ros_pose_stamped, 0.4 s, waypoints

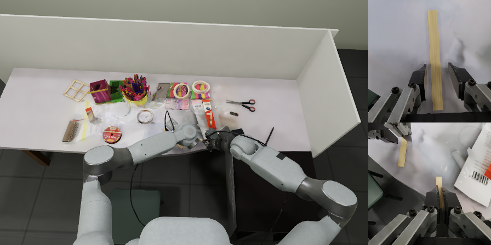R 574 -95 70, 42 41 -81, 70 -71 0, 8. L 607 52 14, 33 16 -93, 70 -70 13, 30. Camera 37 10 1233, 48 0 -88, 4 -100 2
right_pose: {position: {x: 0.5740, y: -0.0951, z: 0.0703}, orientation: {x: -0.880, y: -0.362, z: -0.284, w: 0.118}}
right_gripper: {position: 0.0076}
left_pose: {position: {x: 0.6067, y: 0.0518, z: 0.0142}, orientation: {x: -0.903, y: -0.386, z: -0.188, w: 0.010}}
left_gripper: {position: 0.0299}

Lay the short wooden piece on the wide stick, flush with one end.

right_pose: {position: {x: 0.5736, y: -0.0934, z: 0.0701}, orientation: {x: -0.880, y: -0.360, z: -0.285, w: 0.120}}
right_gripper: {position: 0.0000}
left_pose: {position: {x: 0.6053, y: 0.0649, z: 0.0432}, orientation: {x: -0.905, y: -0.379, z: -0.192, w: 0.015}}
left_gripper: {position: 0.0321}
